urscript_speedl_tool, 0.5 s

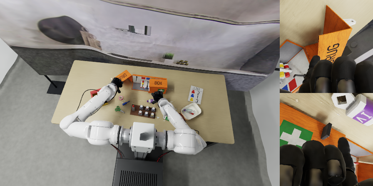R 150 1311 613, -29 96 1, -4 0 -100, 49, tips -53 -133 188, -35 -193 191, -25 -129 97, -21 -133 86, 2 -125 79. L -173 1208 677, 2 100 7, 15 -7 99, 67, tips -62 106 201, -36 189 202, -20 121 109, -9 124 99, 0 122 84. Camera 1372, 1 89 46, 100 -1 0

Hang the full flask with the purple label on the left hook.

speedl(in_tool([0.010, -0.009, 0.068, -0.03, -0.01, -0.11]), a=5) # right
rq_move(114) # right
set_thumb([0.000, 0.000, 0.000]) # right
set_index([0.000, 0.000, 0.000]) # right
set_middle([0.000, 0.000, 0.000]) # right
set_ring([0.000, 0.000, 0.000]) # right
set_little([0.000, 0.000, 0.000]) # right
speedl(in_tool([0.000, 0.000, 0.000, 0.00, 0.00, 0.00]), a=5) # left
rq_move(75) # left
set_thumb([0.000, 0.000, 0.000]) # left
set_index([0.000, 0.000, 0.000]) # left
set_middle([0.000, 0.000, 0.000]) # left
set_ring([0.000, 0.000, 0.000]) # left
set_little([0.000, 0.000, 0.000]) # left
